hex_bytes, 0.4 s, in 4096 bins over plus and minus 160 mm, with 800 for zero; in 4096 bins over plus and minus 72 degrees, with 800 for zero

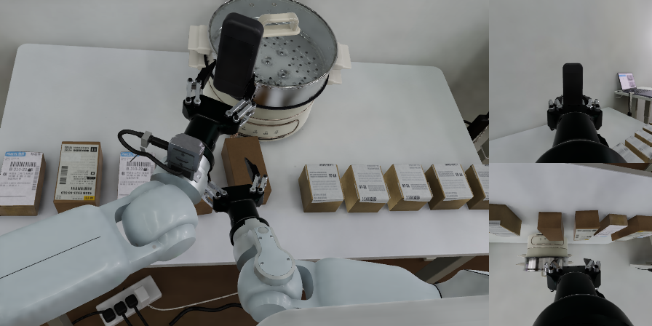R 84 752 487, -21 30 93, -98 0 -22, 82. L 72 563 544, 33 0 95, 95 0 -33, 62. Camera 915, 13 83 54, 99 -16 0

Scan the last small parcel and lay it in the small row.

97A6558A080E7DB80E002800800800800800800BEB
